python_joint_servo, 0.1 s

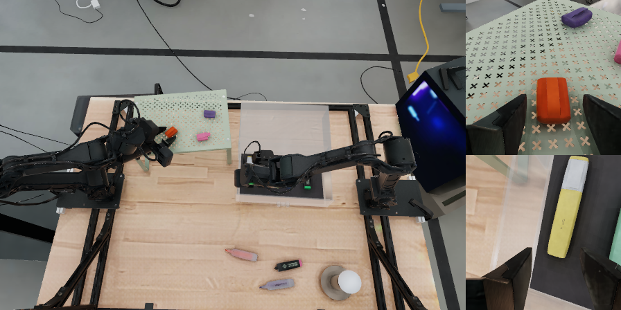R joints 1 106 70 -32 19 82, 46 -46 78, 31 36 -88, 14 -93 -33, 37. L joints 21 43 23 -12 -22 -13, 159 233 166, 64 -59 -49, -68 -73 -1, 44. Camera -292 5 1032, 40 2 -91, 3 -100 -1
right.servo_j([0.026, 1.847, 1.225, -0.560, 0.324, 1.429])
right.gripper.move(0.037)
left.servo_j([0.374, 0.753, 0.396, -0.209, -0.379, -0.227])
left.gripper.move(0.044)

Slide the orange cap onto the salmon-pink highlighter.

right.servo_j([0.081, 1.801, 1.406, -0.835, 0.174, 1.190])
right.gripper.move(0.046)
left.servo_j([0.390, 0.778, 0.374, -0.158, -0.368, -0.219])
left.gripper.move(0.000)
